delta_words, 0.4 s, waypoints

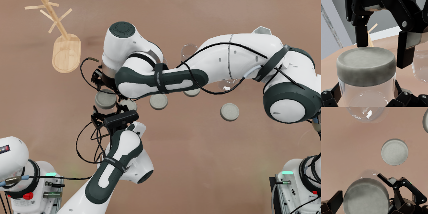R -212 879 385, -28 95 -15, 88 18 -45, 89. L -241 926 367, -50 23 84, 85 33 42, 84. Camera 1042, -1 93 36, 100 1 0

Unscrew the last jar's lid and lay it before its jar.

R left 14 down 4 near 16 tipleft 1 L up 2 away 2 tipright 1 close 40
